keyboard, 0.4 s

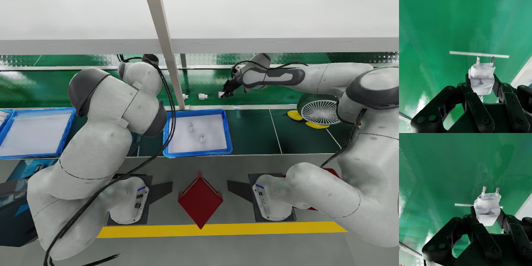R 177 697 584, -52 86 -1, 2 -1 -100, 39. L -425 696 576, -52 86 -1, 2 0 -100, 39. Camera 723, 0 93 36, 100 0 0

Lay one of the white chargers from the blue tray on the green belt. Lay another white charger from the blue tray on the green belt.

R> w2 x38 L> x39
